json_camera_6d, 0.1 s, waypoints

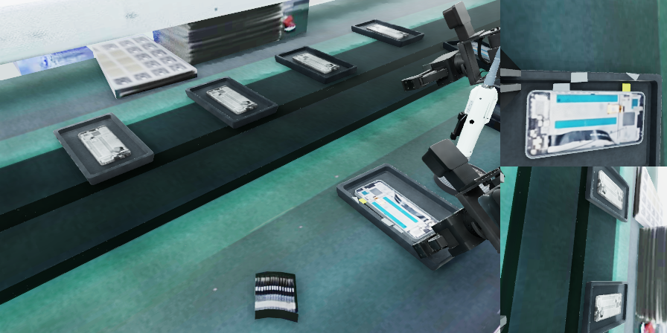R 389 -213 984, -61 11 78, 68 -44 59, 107. L 304 140 699, -26 47 84, 84 -32 44, 8. Camera 560, 0 -80 -60
{"right": {"position": [0.389, -0.213, 0.984], "rotation": [-0.408, -0.890, -0.201, 0.676, -0.443, 0.589], "gripper": 0.107}, "left": {"position": [0.304, 0.140, 0.699], "rotation": [-0.479, -0.820, 0.312, 0.839, -0.324, 0.438], "gripper": 0.008}}

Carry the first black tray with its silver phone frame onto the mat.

{"right": {"position": [0.389, -0.213, 0.984], "rotation": [-0.408, -0.890, -0.201, 0.676, -0.443, 0.589], "gripper": 0.107}, "left": {"position": [0.304, 0.139, 0.699], "rotation": [-0.479, -0.821, 0.311, 0.841, -0.326, 0.432], "gripper": 0.022}}
